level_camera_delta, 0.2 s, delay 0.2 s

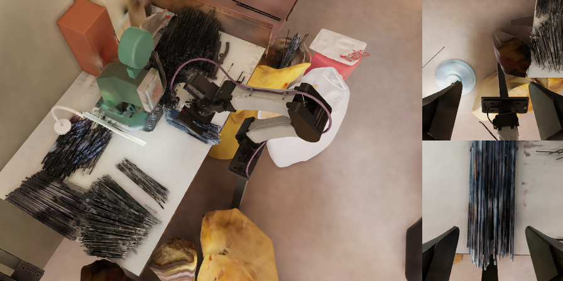R -46 1063 586, -49 85 22, 42 0 91, 87. L -406 800 23, -42 88 21, 45 0 89, 87. Camera 1121, 0 90 43, 100 0 0

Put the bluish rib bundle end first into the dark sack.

R500504501501501498501 L500500500
